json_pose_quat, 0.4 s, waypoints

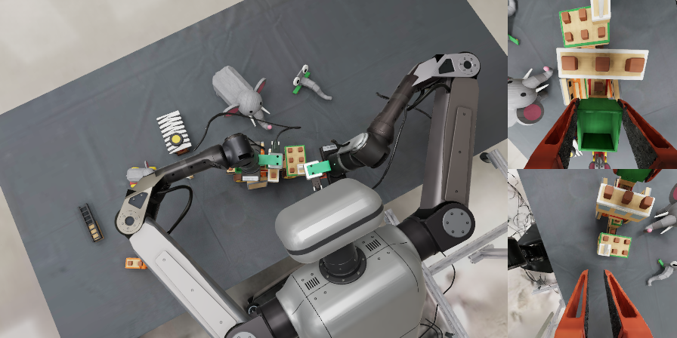R 246 -129 229, 16 29 -94, 96 -28 7, 21. L 364 19 185, -2 -19 -98, -86 51 -8, 52. Camera 151 139 1281, 18 -10 -98, -49 -87 0
{"right": {"position": [0.246, -0.129, 0.229], "rotation": [0.070, -0.786, -0.595, -0.154], "gripper": 0.021}, "left": {"position": [0.364, 0.019, 0.185], "rotation": [0.056, 0.489, -0.867, 0.080], "gripper": 0.052}}

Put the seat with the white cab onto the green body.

{"right": {"position": [0.246, -0.130, 0.229]}, "left": {"position": [0.371, 0.001, 0.184], "rotation": [0.058, 0.506, -0.858, 0.066], "gripper": 0.039}}
